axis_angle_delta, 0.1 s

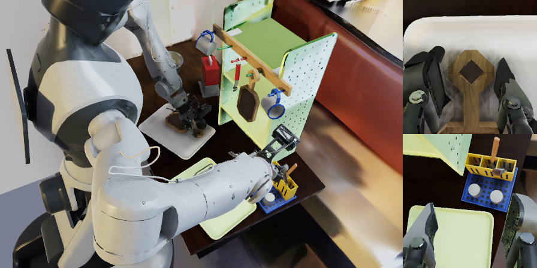R 399 -363 315, 69 36 -63, 27 -93 -23, 65. L 377 68 27, 26 -61 -75, -92 -39 0, 44. Camera -40 -735 1077, 31 57 -76, 88 -47 0

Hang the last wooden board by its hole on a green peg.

right position: 0.0 0.0 0.0; gripper: 6.6
left position: 0.0 0.1 2.3; rotation: -0.25 -0.71 0.66 0.2; gripper: 0.0
